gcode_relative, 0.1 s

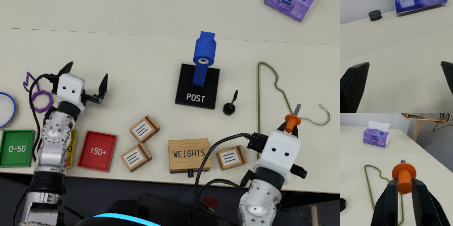R 314 -179 157, 95 -24 -19, -21 -96 19, 14. L 368 277 60, 99 0 -16, -3 -99 -17, 83. Camera 82 -9 712, 34 10 -94, 27 -96 0

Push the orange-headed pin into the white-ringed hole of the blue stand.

T1 G91 G1 X-0.3 Y9.0 Z2.6 A-0.5 B-0.2 C0.9 S0.0
